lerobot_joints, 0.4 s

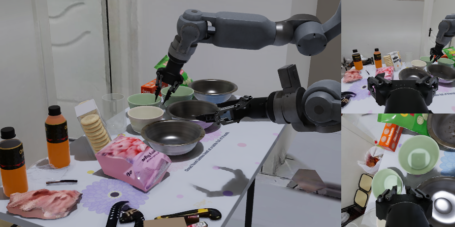R joints -18 90 -5 52 104 7 74, 711 -97 57, 40 -7 -91, -88 -31 -36, 24. L joints 109 -73 -34 -130 -15 14 -1, 421 216 177, 95 -15 -27, -16 -99 -1, 102. Camera 58 1172 575, 40 -84 -37, -90 -43 0
{"right_j1.pos": -17.9, "right_j2.pos": 89.6, "right_j3.pos": -4.6, "right_j4.pos": 51.8, "right_j5.pos": 104.0, "right_j6.pos": 7.5, "right_j7.pos": 74.3, "right_grip.pos": 24, "left_j1.pos": 109.2, "left_j2.pos": -72.7, "left_j3.pos": -34.4, "left_j4.pos": -129.5, "left_j5.pos": -14.9, "left_j6.pos": 14.2, "left_j7.pos": -0.9, "left_grip.pos": 100}

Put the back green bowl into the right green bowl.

{"right_j1.pos": -17.3, "right_j2.pos": 89.7, "right_j3.pos": -5.4, "right_j4.pos": 50.0, "right_j5.pos": 104.3, "right_j6.pos": 7.7, "right_j7.pos": 73.2, "right_grip.pos": 0, "left_j1.pos": 109.2, "left_j2.pos": -72.7, "left_j3.pos": -34.4, "left_j4.pos": -129.5, "left_j5.pos": -14.9, "left_j6.pos": 14.2, "left_j7.pos": -0.9, "left_grip.pos": 100}
